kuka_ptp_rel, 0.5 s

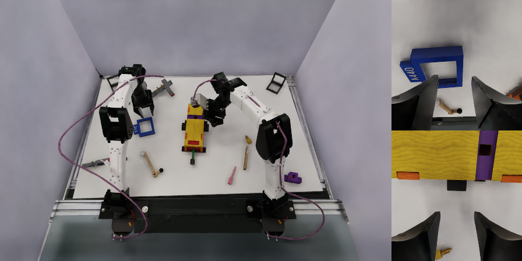R joints 27 118 107 -64 -23 -60, 376 -75 120, 3 46 -89, 100 -1 3, 49. L joints -5 143 137 -82 4 -19, 453 250 63, 3 -7 -100, 25 -97 7, 49. Camera -184 -1 961, 51 1 -86, 0 -100 -1

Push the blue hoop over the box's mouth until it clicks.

R: PTP_REL {A1 -0.04, A2 0.20, A3 0.49, A4 -0.31, A5 -0.01, A6 -0.04}
R: GRIP(49.0)
L: PTP_REL {A1 0.00, A2 0.02, A3 -0.01, A4 0.42, A5 -0.38, A6 0.09}
L: GRIP(49.8)
